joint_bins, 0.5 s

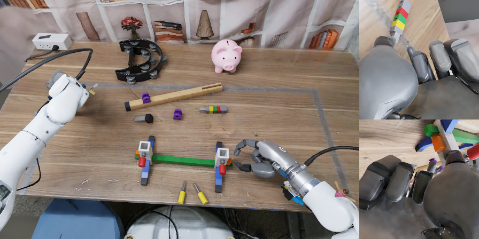R joints -88 -40 6 -114 -16 15 16, 415 -169 87, 9 72 -69, -99 9 -4, 21, tips -36 -149 232, -35 -178 232, -9 -140 134, 11 -142 126, 27 -153 114. L joints 22 41 41 -75 88 8 -54, 636 458 53, -19 67 -71, 96 28 0, 32, tips -41 148 228, -40 188 228, -13 148 138, 9 151 137, 24 157 119. Camera 111 -3 786, 53 2 -85, 3 -100 0

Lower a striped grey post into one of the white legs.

128 128 128 128 128 128 128 63 128 128 128 128 128 128 128 128 128 128 128 128 128 128 128 126 124 129 136 130 130 128 94 128 128 128 128 128 128 128 128 128 128 128 128 128 128 128
